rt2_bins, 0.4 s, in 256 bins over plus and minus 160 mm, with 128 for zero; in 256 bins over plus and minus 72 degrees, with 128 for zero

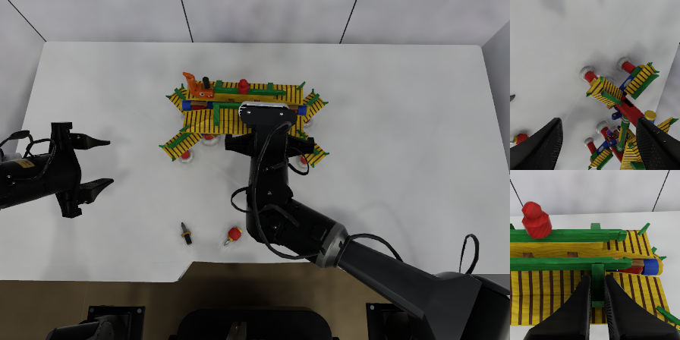R 379 -26 214, 84 -5 -53, -5 -100 1, 10. L 298 263 218, 45 -34 -83, 88 -1 48, 60. Camera 121 4 750, 29 0 -96, 0 -100 0

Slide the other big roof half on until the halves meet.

0 128 128 128 128 128 128 255 132 123 127 113 137 144 101
